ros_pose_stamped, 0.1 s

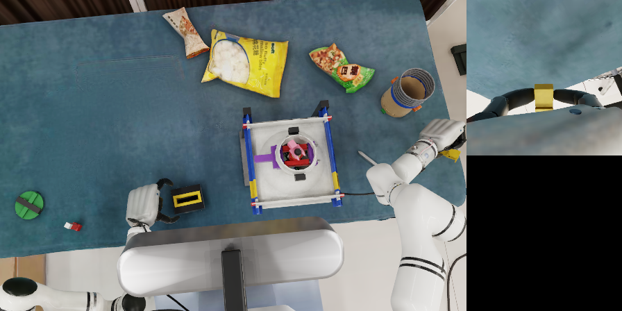R 395 -607 52, -30 -39 -87, 80 -60 0, 21, tips 2 101 117, -13 121 146, -18 69 92, -34 75 80, -50 77 69. L 336 139 61, 6 -64 -76, 100 10 0, 82, tips 2 80 135, 15 151 146, 21 69 88, 37 74 78, 53 78 69. Camera 199 -6 1119, 22 -3 -97, -11 -99 0
right_pose: {position: {x: 0.3950, y: -0.6074, z: 0.0520}, orientation: {x: 0.864, y: 0.434, z: -0.229, w: 0.113}}
right_gripper: {position: 0.0212}
right_thumb: {thumb_x: 0.0017, thumb_y: 0.1010, thumb_z: 0.1168}
right_index: {index_x: -0.0126, index_y: 0.1212, index_z: 0.1459}
right_middle: {middle_x: -0.0179, middle_y: 0.0694, middle_z: 0.0924}
right_ring: {ring_x: -0.0344, ring_y: 0.0748, ring_z: 0.0805}
right_little: {little_x: -0.0505, little_y: 0.0769, little_z: 0.0689}
left_pose: {position: {x: 0.3360, y: 0.1387, z: 0.0607}, orientation: {x: 0.631, y: 0.696, z: -0.230, w: 0.254}}
left_gripper: {position: 0.0819}
left_thumb: {thumb_x: 0.0018, thumb_y: 0.0801, thumb_z: 0.1350}
left_index: {index_x: 0.0152, index_y: 0.1515, index_z: 0.1463}
left_middle: {middle_x: 0.0205, middle_y: 0.0688, middle_z: 0.0877}
left_ring: {ring_x: 0.0371, ring_y: 0.0739, ring_z: 0.0779}
left_little: {little_x: 0.0532, little_y: 0.0776, little_z: 0.0691}

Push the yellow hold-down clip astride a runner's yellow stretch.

right_pose: {position: {x: 0.3970, y: -0.6074, z: 0.0530}, orientation: {x: 0.864, y: 0.434, z: -0.228, w: 0.115}}
right_gripper: {position: 0.0000}
right_thumb: {thumb_x: 0.0016, thumb_y: 0.1010, thumb_z: 0.1169}
left_pose: {position: {x: 0.3358, y: 0.1385, z: 0.0607}, orientation: {x: 0.631, y: 0.696, z: -0.230, w: 0.254}}
left_gripper: {position: 0.0879}
left_thumb: {thumb_x: 0.0017, thumb_y: 0.0806, thumb_z: 0.1347}
left_index: {index_x: 0.0153, index_y: 0.1509, index_z: 0.1464}
left_middle: {middle_x: 0.0205, middle_y: 0.0688, middle_z: 0.0876}
